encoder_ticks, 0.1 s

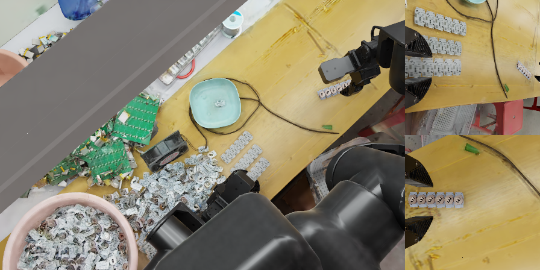R joints 53 -56 -25 -96 17 8 53, 165 -580 62, 6 1 -100, 92 -38 5, 43. L joints -23 19 -86 -102 19 39 -2, 149 -198 48, 4 -71 -70, -100 -7 2, 29. Camera 119 -2 1168, 18 -17 -97, -68 -73 0
2649,1414,1759,960,2237,2144,2650,43,1787,2267,1067,885,2264,2497,2026,29

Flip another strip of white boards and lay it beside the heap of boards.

2616,1391,1789,1001,2220,2166,2677,44,1782,2262,1053,884,2254,2502,2030,23
